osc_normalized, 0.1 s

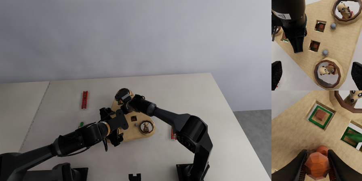R 345 29 157, 40 31 -86, 62 -79 0, 28. L 186 62 282, 53 -24 -82, -82 -38 -42, 99. Camera -96 -35 887, 62 0 -79, -3 -100 -3

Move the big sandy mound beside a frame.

[0.000, 0.000, -0.011, 0.000, 0.000, 0.000, 1.00, 0.000, 0.000, 0.000, 0.000, 0.000, 0.000, -0.98]
